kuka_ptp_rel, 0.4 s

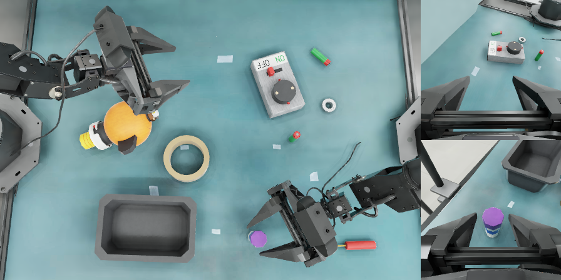R joints 27 15 51 -1 -45 0, -191 -73 63, -39 80 -46, 89 45 1, 50. L joints 16 -12 57 -15 -21 8, 115 88 158, 31 -85 -43, -93 -37 7, 67. Camera -151 35 781, 20 -2 -98, 0 -100 2

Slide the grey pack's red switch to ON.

R: PTP_REL {A1 -0.11, A2 -6.21, A3 2.54, A4 -0.14, A5 3.77, A6 -0.11}
R: GRIP(49.5)
L: PTP_REL {A1 0.57, A2 -3.40, A3 1.66, A4 4.87, A5 3.67, A6 3.27}
L: GRIP(52.0)
